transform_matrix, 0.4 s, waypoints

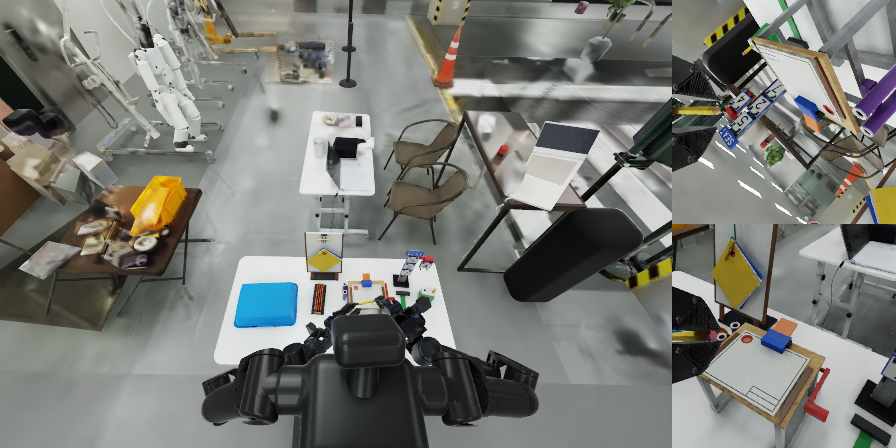R 375 -133 313, 64 31 -70, -58 -40 -71, 8. L 355 -36 279, 70 -69 -19, 59 40 71, 25. Camera -81 67 1420, 62 -1 -79, 1 -100 2
right matrix: 0.499 -0.584 0.640 0.375 -0.863 -0.400 0.307 -0.133 0.077 -0.706 -0.704 0.313; gripper: 0.008
left matrix: 0.412 0.585 0.698 0.355 0.604 0.399 -0.690 -0.036 -0.683 0.706 -0.189 0.279; gripper: 0.025

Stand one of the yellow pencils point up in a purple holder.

right matrix: 0.499 -0.585 0.640 0.374 -0.863 -0.401 0.306 -0.132 0.077 -0.705 -0.705 0.312; gripper: 0.000
left matrix: 0.411 0.586 0.699 0.371 0.604 0.399 -0.690 -0.053 -0.683 0.705 -0.190 0.271; gripper: 0.026
